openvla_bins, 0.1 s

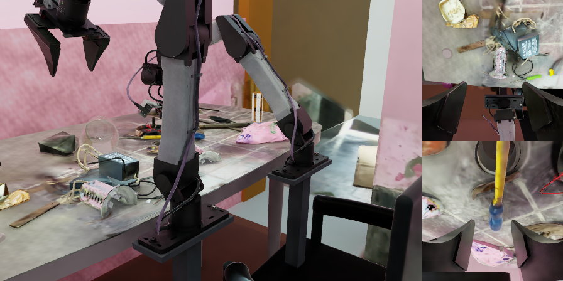R -84 -34 1446, 2 96 28, -27 -26 93, 57. L -292 -156 940, -39 74 55, 64 -22 74, 87. Camera 443, 0 -95 -30

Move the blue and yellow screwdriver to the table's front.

128 131 129 128 128 127 170 128 128 128 128 128 128 255
